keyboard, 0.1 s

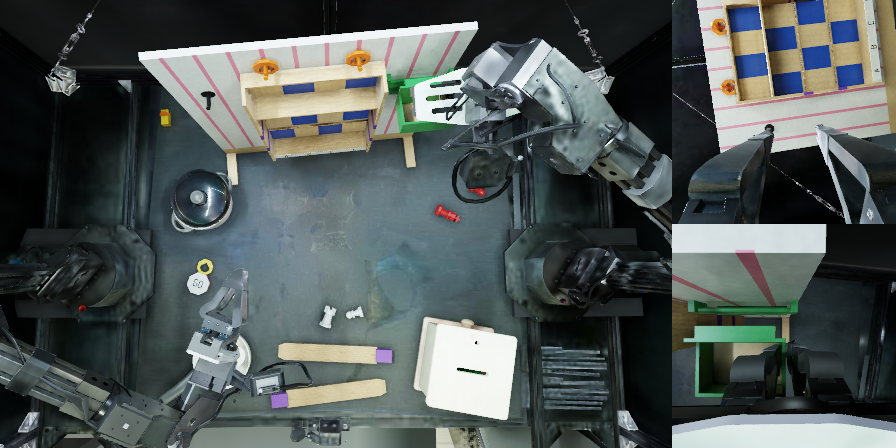R 171 544 233, -3 97 26, 99 0 11, 3. L -130 576 -16, 37 13 92, -7 99 -11, 30. Camera 855, 1 99 11, 100 -1 0

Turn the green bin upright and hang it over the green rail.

R> a1 x3 L> x1
